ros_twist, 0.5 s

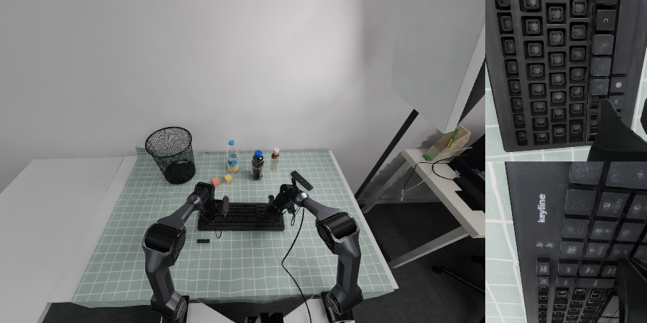R 346 -85 44, -1 32 -95, -100 -9 -2, 0. L 329 186 68, -5 1 -100, -100 5 5, 26. Camera -85 46 918, 67 -1 -74, -3 -100 0

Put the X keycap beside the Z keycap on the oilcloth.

right_twist: {linear: {x: -0.032, y: -0.026, z: -0.047}, angular: {x: 0.04, y: -0.04, z: -0.01}}
right_gripper: {position: 0.000}
left_twist: {linear: {x: -0.003, y: 0.001, z: -0.039}, angular: {x: 0.02, y: 0.01, z: 0.00}}
left_gripper: {position: 0.025}
